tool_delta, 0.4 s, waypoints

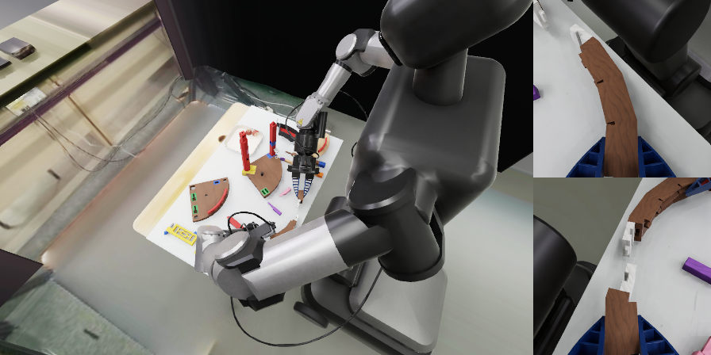R 133 867 443, -9 63 -77, -99 0 11, 22. L 25 881 270, 72 64 29, 38 0 -93, 22. Camera 910, 0 86 51, 100 0 0

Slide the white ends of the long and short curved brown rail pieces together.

R500499519500500500478 L496499506500500500478
